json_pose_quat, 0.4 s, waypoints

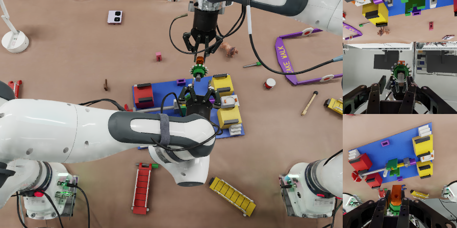R 389 -80 309, -47 5 -88, -12 -99 0, 25. L 289 -78 317, 97 -14 -21, 14 99 -3, 47. Camera -94 15 1027, 35 1 -94, 1 -100 -1
{"right": {"position": [0.389, -0.080, 0.309], "rotation": [0.013, -0.968, 0.058, 0.243], "gripper": 0.025}, "left": {"position": [0.289, -0.078, 0.317], "rotation": [0.625, 0.046, 0.777, -0.054], "gripper": 0.047}}

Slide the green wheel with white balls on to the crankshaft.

{"right": {"rotation": [0.013, -0.968, 0.058, 0.244], "gripper": 0.000}, "left": {"position": [0.252, -0.062, 0.322], "rotation": [0.618, 0.039, 0.784, -0.045], "gripper": 0.046}}
